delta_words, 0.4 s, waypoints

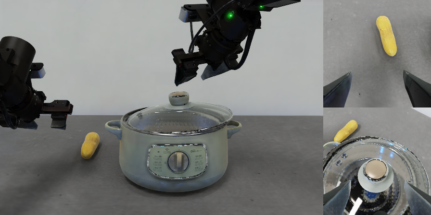R 64 102 658, -38 68 63, 82 -6 57, 68. L -250 211 678, 14 65 75, 99 -4 -15, 66. Camera 334, 0 24 97, 100 0 0

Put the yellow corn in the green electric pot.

R left 20 down 50 away 36 tipright 1 close 5 L right 0 close 1
